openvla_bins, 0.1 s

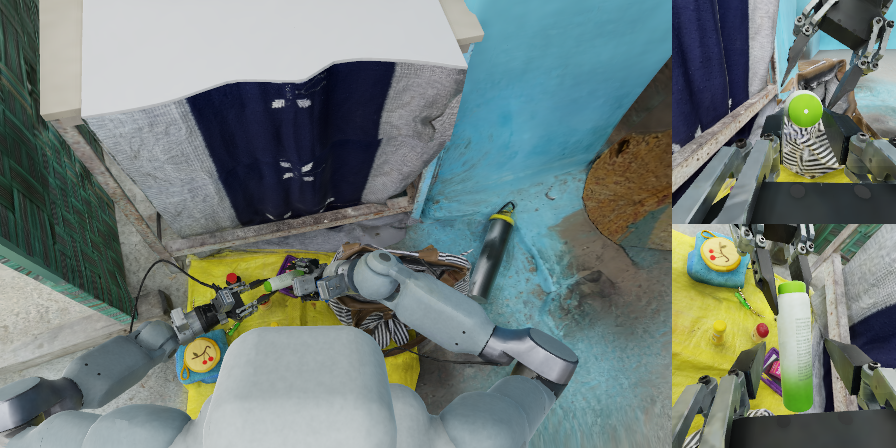R -116 139 1268, -68 11 73, -24 -97 -8, 58. L -160 154 1266, 87 -41 29, 49 79 -36, 33. Camera 1483, 1 -42 -91

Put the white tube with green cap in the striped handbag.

125 128 131 128 128 128 136 128 128 128 128 128 128 40
